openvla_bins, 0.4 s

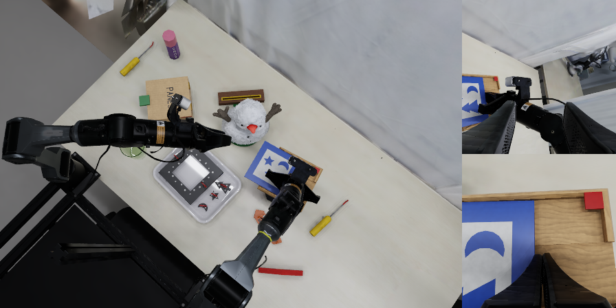R 192 75 1127, 25 -22 94, 87 48 -12, 0. L -21 -37 868, 94 5 34, 31 26 -91, 41. Camera 1273, 0 -24 -97

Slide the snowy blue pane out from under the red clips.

132 127 108 128 127 129 0 128 128 128 128 128 128 103
